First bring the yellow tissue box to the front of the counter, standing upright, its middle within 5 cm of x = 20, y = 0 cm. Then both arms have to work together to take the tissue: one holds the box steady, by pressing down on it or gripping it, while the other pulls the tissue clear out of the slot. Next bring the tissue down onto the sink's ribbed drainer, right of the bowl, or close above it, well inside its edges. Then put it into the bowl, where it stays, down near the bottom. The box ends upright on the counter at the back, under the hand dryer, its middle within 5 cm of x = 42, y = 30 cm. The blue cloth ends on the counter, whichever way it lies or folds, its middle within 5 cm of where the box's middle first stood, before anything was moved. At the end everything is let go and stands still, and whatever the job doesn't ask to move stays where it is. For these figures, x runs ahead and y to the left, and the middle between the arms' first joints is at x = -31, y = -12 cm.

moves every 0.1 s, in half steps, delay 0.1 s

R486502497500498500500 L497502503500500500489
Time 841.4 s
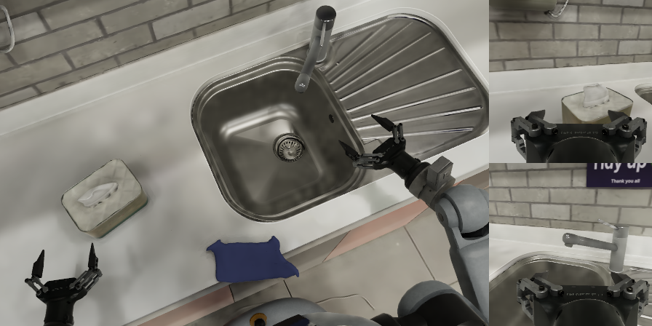C569 R560735359442531575579500561102e632741222 L402735294489530595599494514102e449740142

R471504492500496500500 L494506504500500500489
R431508483499490497483e533474525 L489508506498500499476e464466483
R402510475499486497483e545468542 L486510507497502501482e453454478
R375516461499480497472 L489516506496502500473
R365518461498480499481 L487514505498500499481
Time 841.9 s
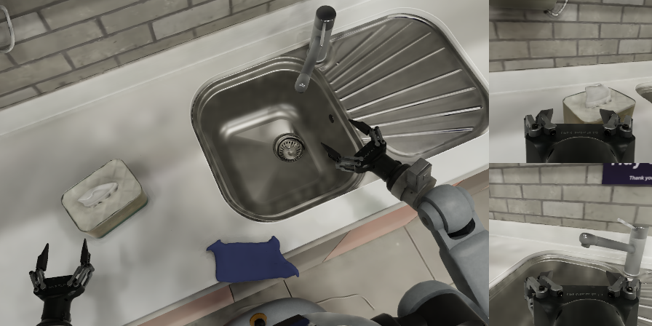C569 R546737356438532571575499566085e637738228 L400736296490531595599494513075e443735140

R358514461499478497473e523496602 L489512506498500499473e468466489
R358512461499478497481e521492621 L489512506497500501481e460456486
R360516457497478497473 L490516504496502500473
R360518457497478497481 L490514504498502499481
R361514464499480497473e450536616 L490514504498500499472e474474496
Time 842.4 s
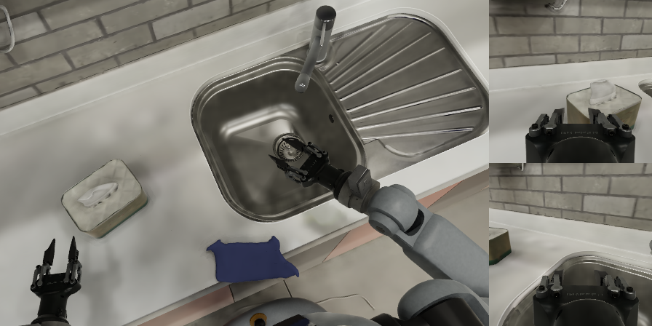C569 R512742347427536559563499578046e637741252 L398739297490532594599494512036e436729139

R362514467498480499482e438536613 L491514507498500499481e470468494
R361520469499478497474 L490516504497502501476
R360522477499480497483 L488516504497502501484
R361524486498480499481e401530593 L484526508496502500493
R360526492498480499489e406512597 L479532513e463478511
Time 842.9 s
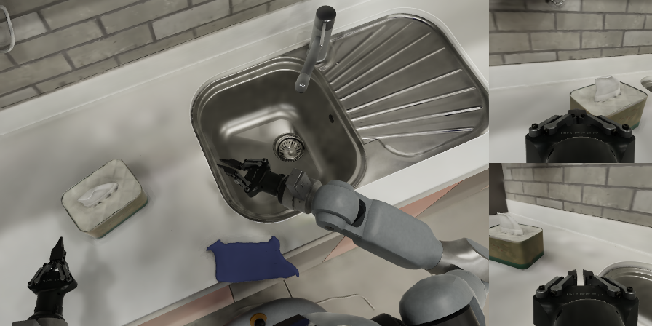C569 R477746340419538545548499587008e618752276 L395742299491534594599495511000e431725139

R368534504500482496500 L472544516496502500500e455476514
R370536507499482497500 L470558516492502499500
R391534513497484497500e421484576 L471552514494502500500
R411530515497488497500e440472572 L476542512496502500500
R445520518502492496500 L484530507
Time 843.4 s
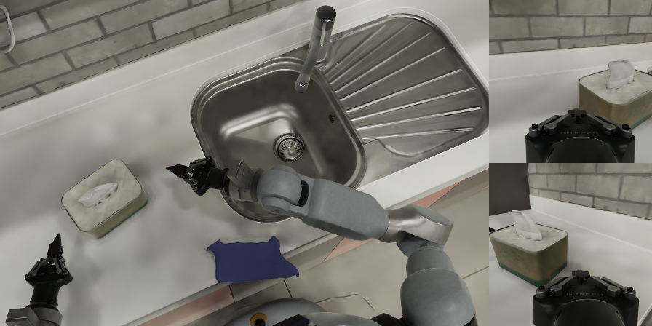C569 R447754341414540531534500594000e597753296 L389753303493537593599495509000e422721143

R462516508 L490520504
R483508504 L497510503
R492502499e500488515 L497504501
Re505488513
hold
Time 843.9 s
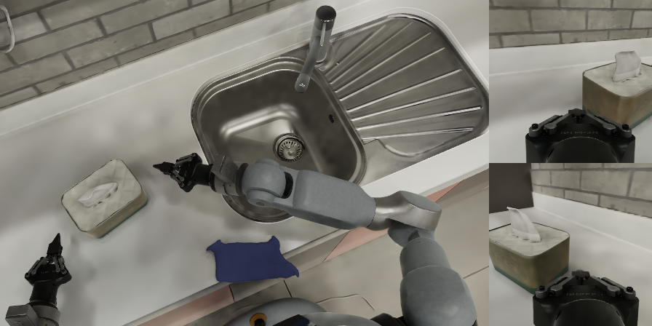C569 R440756343413541529532500595000e591749302 L388756304494538592599495509000e420721145

hold
hold
R490506492 L512504507499502502500
R479510483 L523510514
R468512472e481492514 L531510519
R467512469e481488520 L534508523
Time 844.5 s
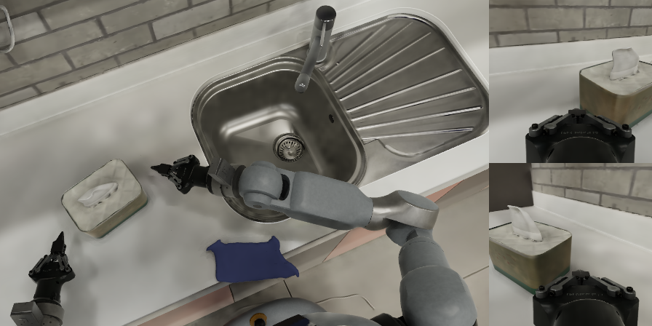C569 R438757341414541529532499595000e589749303 L390758305494539592600496508000e419722146

R469508474 L534504523
R469504474 L532504522
R474502479 L527502518
R478502480e486482523 L524502516
R489502491e496480524 L513500510
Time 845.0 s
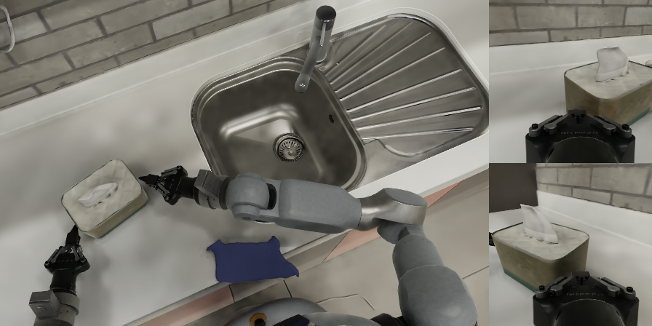C569 R431759335413541529532500595000e585749305 L397759310494538592600496508000e418723148

R496500498 L507500503
R498500495 L508500501
R498500495 L508500501
R498500495 L506500500
R498500495 L506500500
R498500495 L506500500
R498500495 L506500500
R503500497498496499500 L514500503498506499500
R510500498498494499500 L519500506498510499500
R523500503500490496500 L535500510500520500500
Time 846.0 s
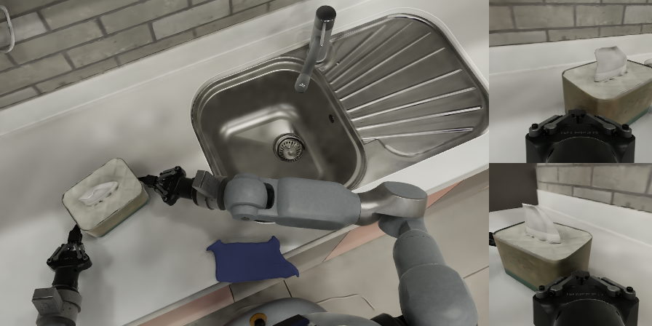C569 R431759336414541529531499595000e586745308 L398759311495539592600497507000e416723150

R534498506498488495500e540448538 L542500513501528498500
R552494511499484493500e558432543 L559500520501536498500
R562494513499480491500 L566500523500540500500
R569494516499480491500 L574500526500544500500
R571492516499478491500 L574500526501546498500
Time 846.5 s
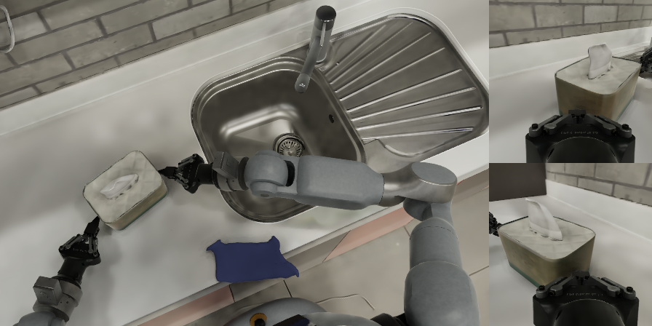C569 R443760341414548518520499598000e597733315 L412759316521539589598497478000e407717157

R562492513499478491500e549430522 L566500523501546498500
R553492513499480493500e537432522 L556500521501544498500
R539492505499482493500 L540500519500534500500
R531492504498484495500 L532498517500528500500
R517492501499490497500 L521498513501520498500
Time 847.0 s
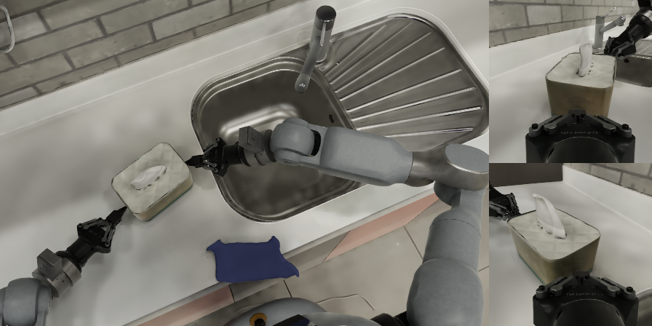C569 R458760346417555504504499600000e608719319 L428760320553540575583497444000e396713172

R509492499500494500500 L513498510501512498500
R500492494e501480509 L504498506
R496492494e499482508 L503496503
R494492493 L501496503
R494492493 L501498503
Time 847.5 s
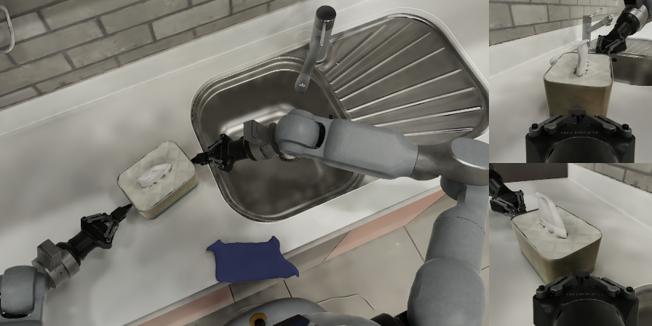C569 R461760346417556501500499600000e610714320 L431760321558540571578496437000e395717177

R494492493
R494492493 L501496503
R494492493
R494492493
R506492502 L490498494
R515492511 L480498485
R527484524500494500500 L465482479503498497500
R535478536501490498500 L458468476507498494500
R523452533503474499500 L470438488513496490500
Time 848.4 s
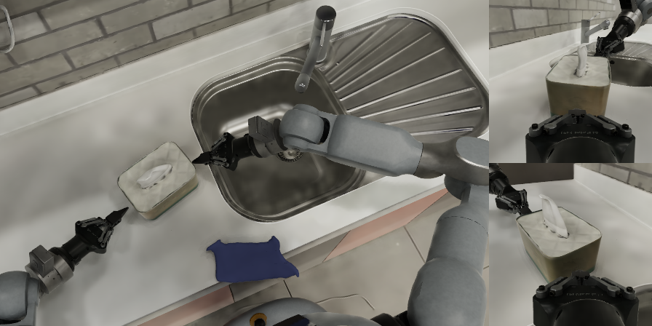C569 R464758347417556495495501600000e611712321 L428757318560537571577496437000e395715175

R509436519503460499500 L486416498519494486500
R492432518504460500514 L509426519521494485500
R486444514504464500509 L525450534521496485500
R476452505503468499528 L533482540517496485500
R471454503503470499521 L530502543513496490500
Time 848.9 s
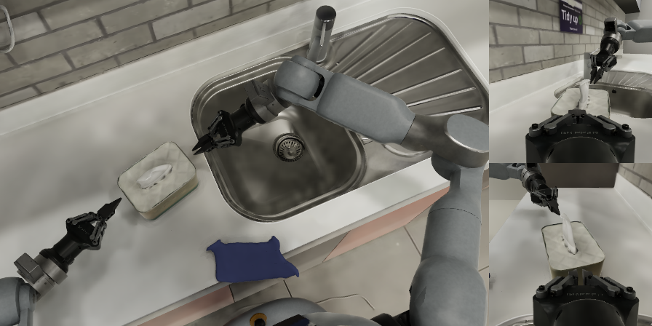C569 R464744347424556467461500592012e600703328 L429741321561518577579496438000e397716172

R465458501503470499535 L515522526507498494500
R463462500503472499524 L498526510
R471472503503482499522 L490528502
R480482507502488501511 L493522501
R492494508502496501506 L492512503
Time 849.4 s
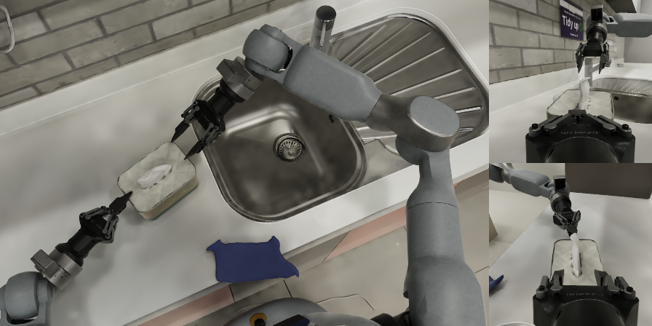C569 R457735344435557450439500579053e583696334 L433745325561512578579496439000e400725175

R494500508 L493510501
R500500506 L493510501
R500500504 L493510501
R500500504 L494510500
R500500506 L492510499
R500500504 L494510500
L494510500
L494508500
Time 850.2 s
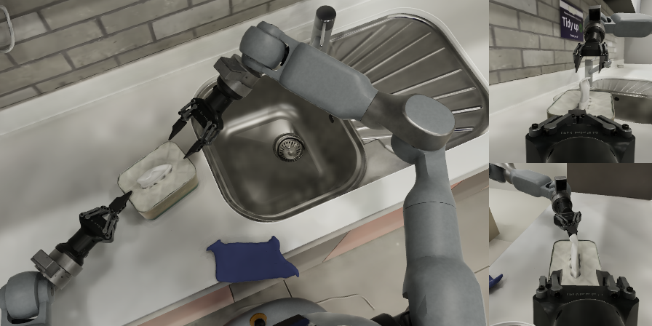C569 R456735345435557450439499579056e580696334 L433745325561511578579496439000e400726176

L494508500
L494508500
R492502492 L494508500
R485504485 L494508500
R469510465 L494508500
R454514449 L494508500
R453518446 L496508500
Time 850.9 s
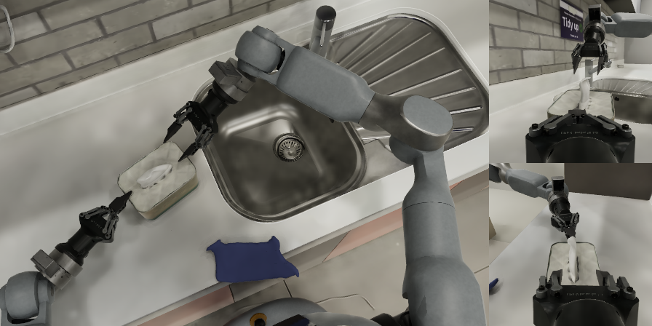C569 R451736342434558451440499580056e579697334 L433745325561511578579496439000e400726176

R459518453 L496508500
R469520465 L494508500
R474520470 L494508500
R481518477 L496508500
R486516481 L496508500
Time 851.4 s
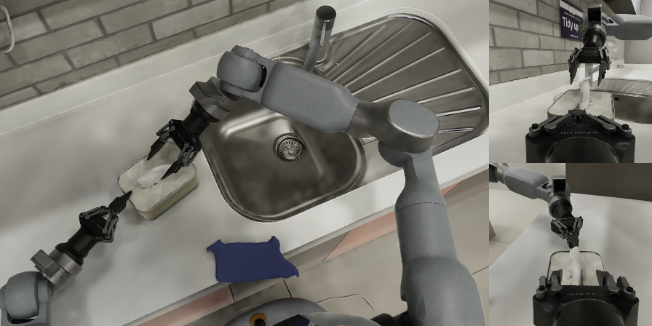C569 R443739334434557451439499579056e575699334 L433745325561511578579496439000e400726176

R492510488498498499460 L494508500
R495506491498498499460 L494508500
R497504497500500500460 L496508500
R499502497500500500473 L496508500
R500502496500500500486 L496508500
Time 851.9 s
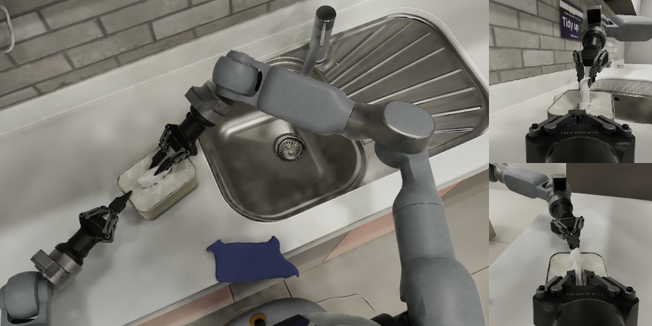C569 R441741332435557451439499579009e573700334 L433745325561511578579496439000e400726176

R502502496 L494508500
L494508500
L496508500
L496508500
L496508500
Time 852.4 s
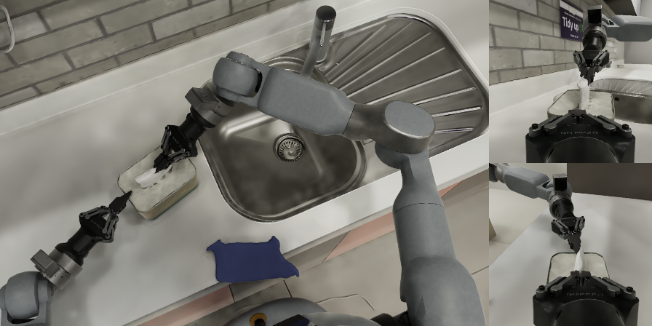C569 R441741332435557451439499579003e573700334 L432745325561511578579496439000e400726176

R500488500 L496508500
R500476500 L496508500
R498456499 L496508500
R498440499 L496508500
R498430499 L496508500
R500426500 L496508500
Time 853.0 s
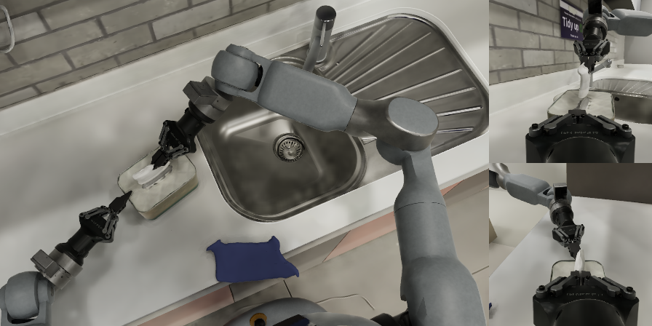C569 R441733331435558450439500579003e574697334 L432745325561511578579496439000e400726176

R500442500 L496508500
R499460502 L496508500
R500482500 L496508500
R500490500 L496508500
R500496500 L496508500
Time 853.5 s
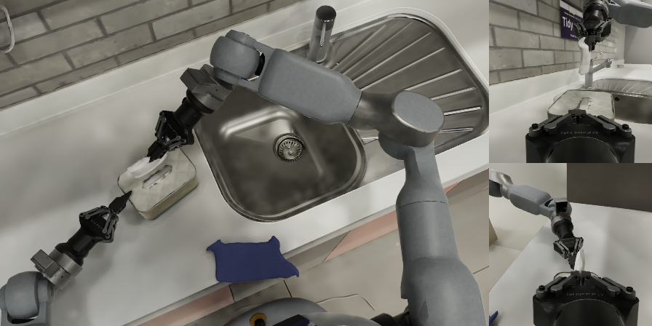C569 R441723331435557451439499579003e574692335 L432745325561511578579496439000e400726176

R500496500 L496508500
R498496499 L496508500
L496508500
L496508500
L496508500
L496508500
R514500503498502499498 L496508500
R526500506498504499498 L496508500
R561500519501512498498 L496508500
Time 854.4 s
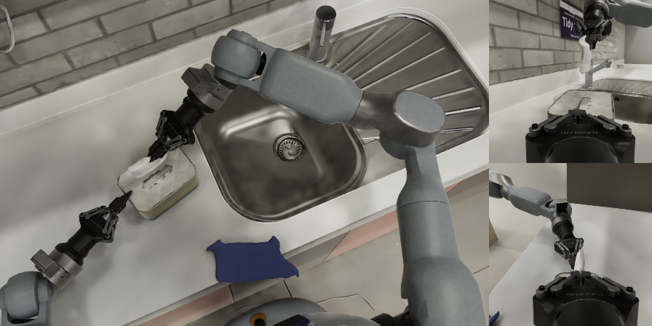C569 R443723332434557451440500580003e577692334 L432745325561511578579496439000e400726176

R588502523501518498498 L496508500
R613502530501522498498 L496504500497500503500
R625504528501524498498 L496498500493502506500
R630502530501526498498 L498484499489508511500
R629502529500526496498 L503468497486512514500
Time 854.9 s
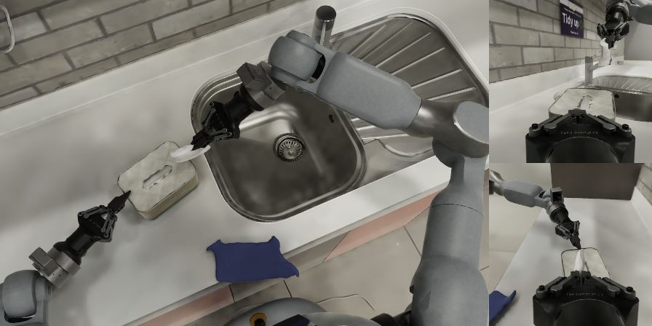C569 R468723339427558464456500590003e603693328 L432746325562516577578496438000e399724177

R629502529500524496498 L512460498487512516514
R628502531501524498498 L518462499487514516509
R629504534501526498498 L530474495485514515526
R629504534502526496498 L532476496488514514519
R627506537502526496498 L540484493488514514534
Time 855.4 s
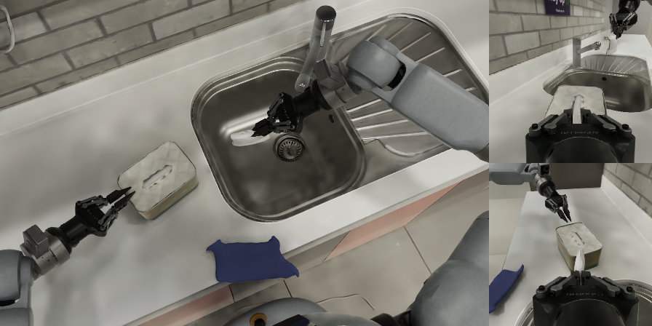C569 R500723348423560481477501597003e631691311 L436740324566535566571496430019e393717183

R627508539499526497498 L541488495488514514524
R625510543499526497498 L542490493490514513531
R624512547499526497498 L537488494491512511520
R625514549499526497498 L528490496492508508518
R625518554500528496498 L520490499498504504509
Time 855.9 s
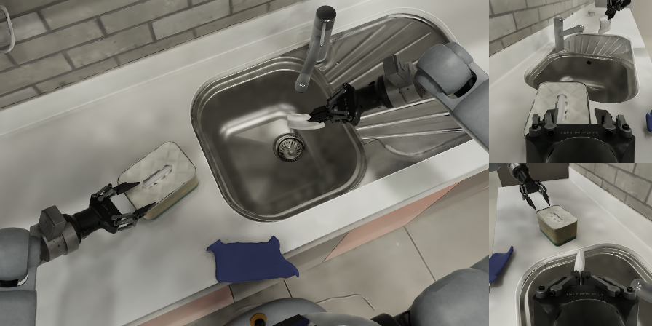C569 R532724359422562498499502600003e648687291 L444740322567550554564496423063e391715190

R623520557500528496498 L511494500499502502505e492484503
R623522559502528496498 L504496500e491480501
R624528562499528497498 L502494501
R623530564499526497498 L502494501
R618534566499526497498 L502492501
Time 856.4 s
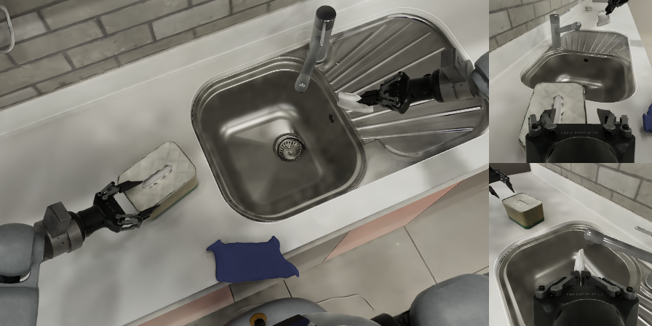C569 R562729373425564517522501597003e654684278 L446740321567552552563496423069e390713191

R616536570500526496498 L502492501
R611546572500528496498 L501494503
R607552577500528496498 L499496502e494482498
R595564578497530497498 Le493478497
R587570583499532497498
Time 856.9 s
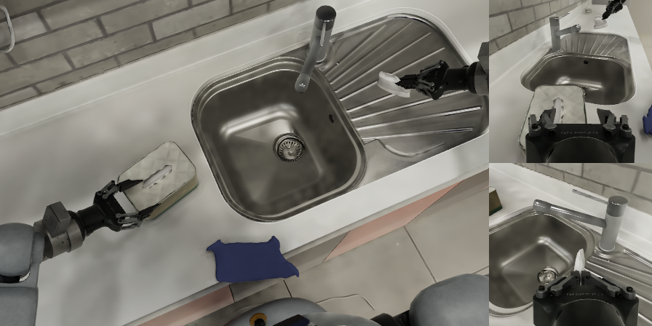C569 R589738391432565534545500590003e654684277 L446739322568552553563496423069e390712191

R575576576499526497498
R570578572497522497498
R551574556499518497498
R534568538499514497498e488528523
R518562514499506497498e492528514
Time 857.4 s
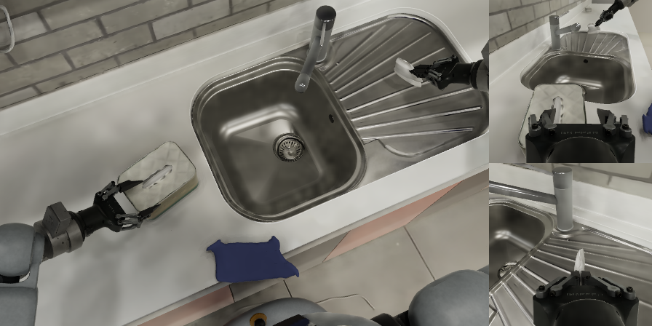C569 R605755409441566546562499579003e651687285 L446739321568552552563496422069e389711191

R507556505 Le494482498
R505548498 Le494482498
R503534499
R503520499
R501510498
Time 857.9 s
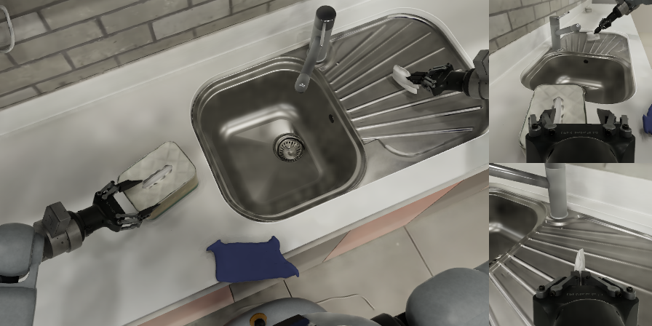C569 R606765410443567547563499578003e650691288 L446739322568552552563496423069e389709191

R501504498
R501504498
R501504498
hold
hold
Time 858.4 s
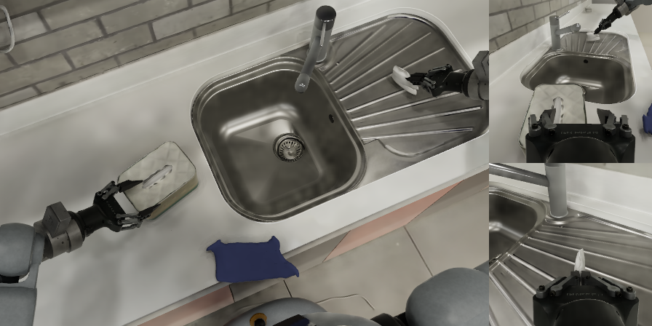C569 R606766410443567547563499578003e650691288 L446739322568552552563496422069e388709191

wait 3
R500488496 L508502506
R497474492498496499498 L515506511
R487444479499490497498 L530516521501502498500
R475418472500486496498 L541522528
R444424453500484496498 L532528522
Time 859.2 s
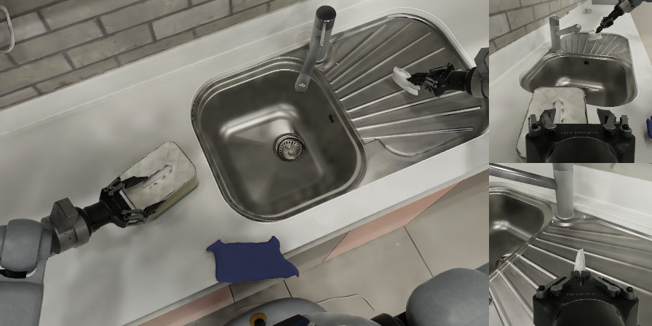C569 R605760406442569543559499581003e651689286 L450741325568551553563496422069e389711194

R416442441500480496498 L519526512
R393476428498478495498 L508528506
R385492427498480495498 L506530502
R382502423498480495498 L502528501e497496501
R383504421497478497498 L502522501e498494499
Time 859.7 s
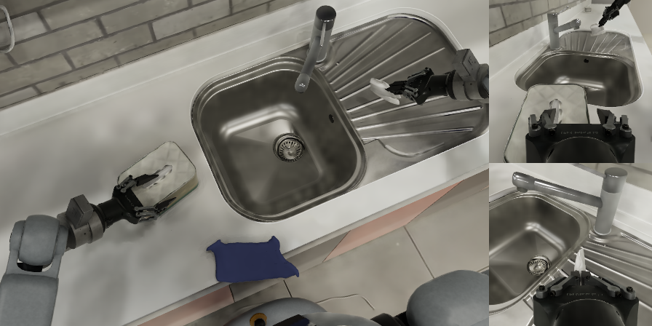C569 R583751391439572533546498589003e653685281 L454747328568551552563496422069e390716197

R386508425497480497498 L501512498500502500469
R386514429498480495498 L500504500500502500469
R382522430498478495498 L500504500500500500477
R380528433498478495498 L503506497500500500492
R384542441498480495498 L503506497498500499493
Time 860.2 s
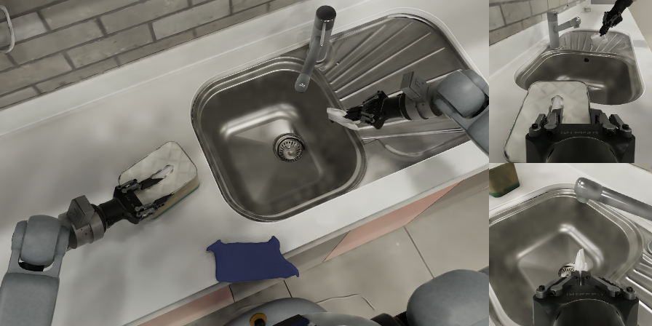C569 R555756374438576521530499595003e651688284 L454749328569550553562497422045e390715197

R387554444498482495498e469562548 L502506496498500499494
R394572454496484494498e462572551 L502506496498500499494
R397580462497486497498 L502506496498500499504
R405590469497488497498 L502506496e496488500
R410594471497488497498 L502506496e496488500
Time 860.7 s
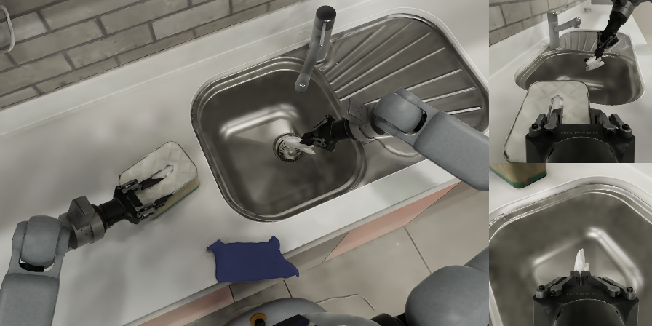C569 R528772363440579512517498599003e642702296 L454749328569550553562497422045e390715197

R418596479498488495498 L502506496
R427598483498490495498 L501506498
R447590493 L501506498
R464584498 L501506498
R484566502 L501506498
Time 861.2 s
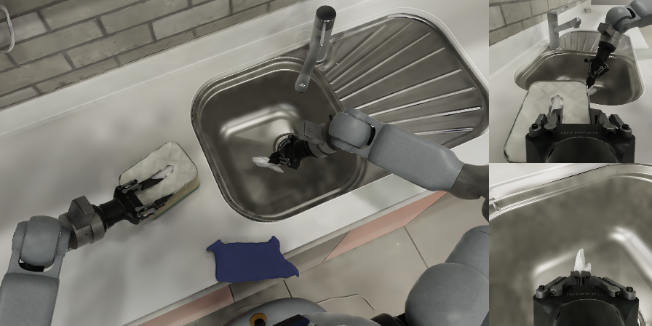C569 R510795359442581506509499600003e629716305 L454749328569550553562496422045e389714197

R491554501 L501506498
R497538501 L501506498
R500530500 L501506498
R501516503500500500540e497494507 L501506498
R501508503500500500540e499488508 L501506498
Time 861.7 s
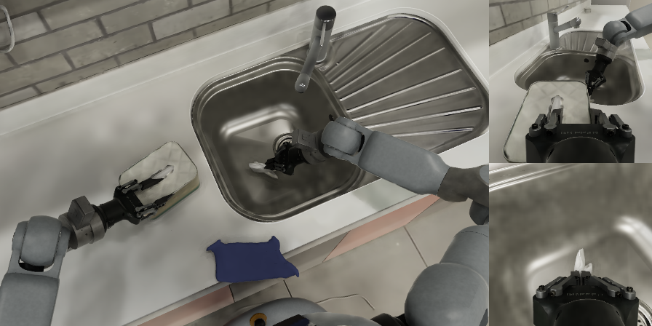C569 R508806359442581506509499600007e625721306 L454749328569550553562496422045e389713197

R500500504500500500540 L501506498e496490500
R502500505500502500525 L501506498e496490500
R501500503500502500513 L500506496
R502500501500500500505 L499506497
L501506498
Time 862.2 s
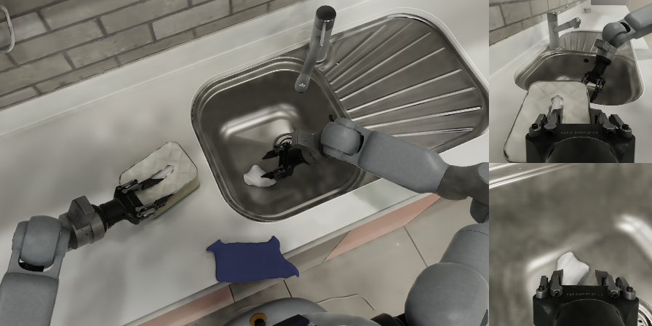C569 R508806359442581506509500600054e625719307 L454749328569550553562496422045e389712197

L501506498
L501506498
L501506498
R507486503 L492506499
R513472501 L484506502
R527436498500500500509 L459506509499494502500
R535408493500500500509 L439506516499490502500
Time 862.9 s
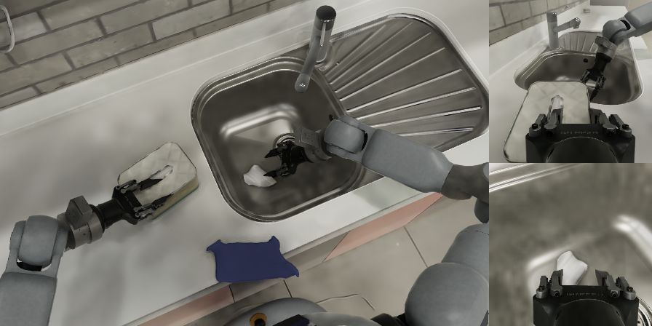C569 R511802359442581506509500600056e628717306 L453749328569550552562496422045e389712197

R531378489503498503515 L412506520499488502500
R520366478503494508510 L395506524499486502500
R510360472502492512514 L382506529499484502500
R505362472502492512510 L380506528499484502500
R508362471502490510514 L377508529499484502500
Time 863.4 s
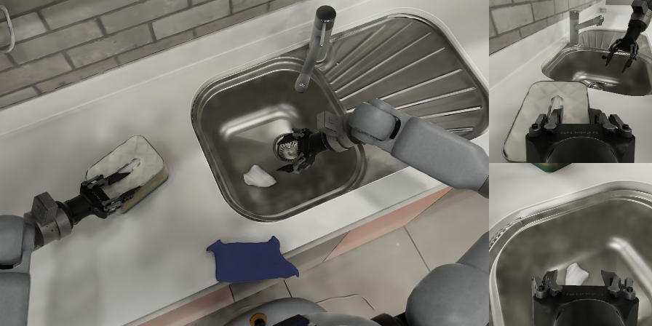C569 R517772355437578504506500600075e639704300 L431749333564550558569496428044e388711198

R513362469502490510509 L380508528499484502500
R526368469503492514514 L379508530498484499500e504516528
R535376467504492517510 L380508528498484499500e505518535
R542402472502492516512 L378508528500482500500
R539420475500494515507 L376508527499482502500
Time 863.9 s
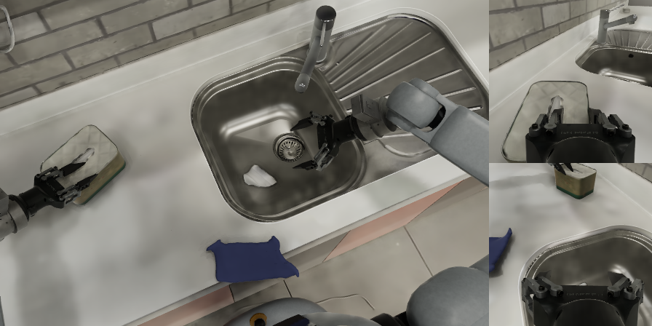C569 R523740346428570499498499600095e648692291 L404749340557550565577496436043e389713205

R531452483500496511506 L379508526497484501500
R522470489502498505500 L383508525497484501500
R508488492 L393508523500486500500
R502496496 L404510519500488500500
R497500497 L423510514498488499500
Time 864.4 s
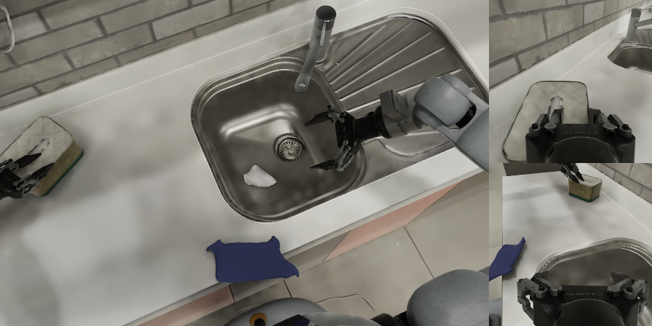C569 R529730344424565498496498600102e652687283 L378748347549550571583496445042e389712216

L435508510497490501500
L459508505497494501500
L472510504
L485510500499498502521
L490508498499498502521
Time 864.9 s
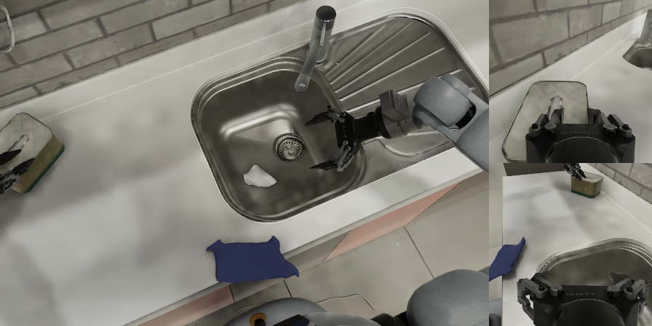C569 R528730343424565498496498600102e652687283 L367749350546550574586496449044e390710224

L494506498499498502515
L496500500
hold
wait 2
L499484502
L500470500
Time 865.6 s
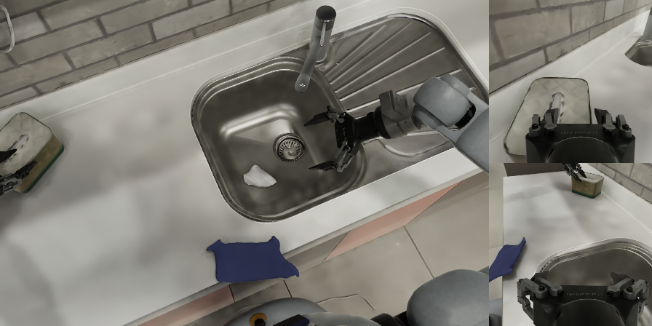C569 R528730343424565498496498600102e652687283 L366750349545551574587496450061e390710224

L513444495500504500500
L526428489500506500500
L563442472500514504505
L596464455500524506505
L622484446497530507508
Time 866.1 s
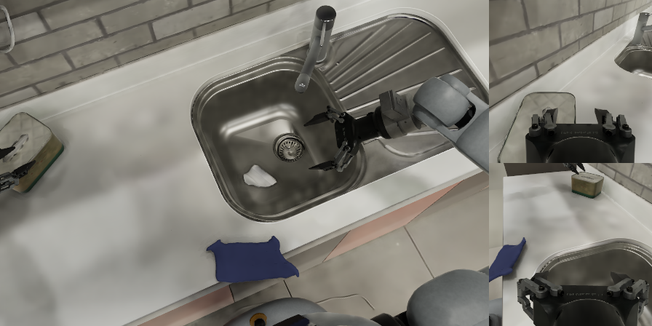C569 R528730343424565498496498600102e652687283 L373739344548552570584496445063e388707217

L630484443498530506506
L631484439497530507508e492478436
L631486439497530507505e492474445
L632490438497530507507
L632496438497530507505
